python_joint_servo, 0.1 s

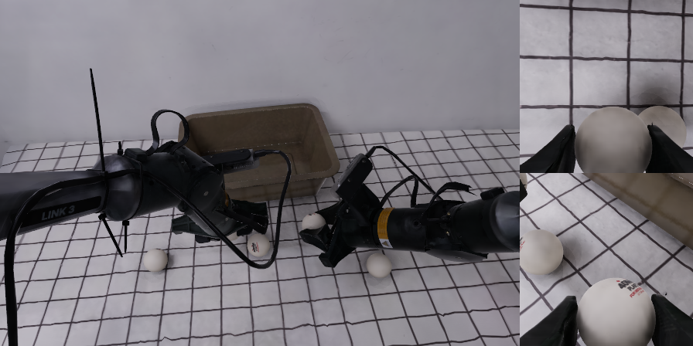R joints 22 105 -42 -56 -30 31, 346 -56 63, 46 64 -62, 81 -59 -1, 39. L joints -35 102 -64 7 35 -47, 338 86 68, 32 -11 -94, 8 -99 14, 39. Camera 10 16 551, 69 3 -73, 0 -100 -4
right.servo_j([0.382, 1.829, -0.730, -0.972, -0.530, 0.547])
right.gripper.move(0.039)
left.servo_j([-0.612, 1.785, -1.121, 0.127, 0.607, -0.816])
left.gripper.move(0.039)

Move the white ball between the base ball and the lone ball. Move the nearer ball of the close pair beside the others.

right.servo_j([0.338, 1.745, -0.653, -0.972, -0.525, 0.542])
right.gripper.move(0.036)
left.servo_j([-0.629, 1.714, -1.021, 0.088, 0.529, -0.583])
left.gripper.move(0.035)
